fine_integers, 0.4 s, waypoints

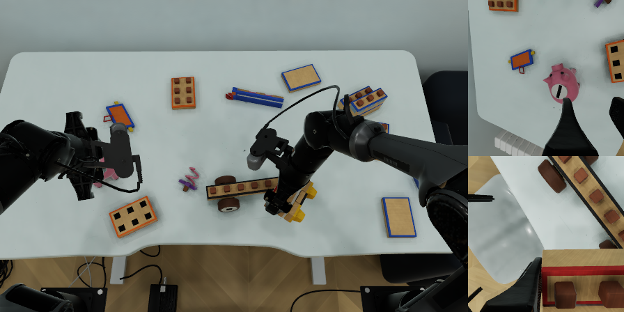R 235 -101 132, -16 19 -97, 83 -51 -24, 95. L 264 253 240, 38 -1 -93, -92 -16 -37, 42. Camera -3 6 854, 40 -1 -92, 0 -100 1
23484,-10140,13184,-25292,-14045,637,9534,26421,25252,24012,-21789,18678,-4384,4197

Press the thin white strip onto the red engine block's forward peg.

25976,-12339,11737,-23704,-18835,-18,5431,25896,25176,23188,-22089,18720,-4183,4169
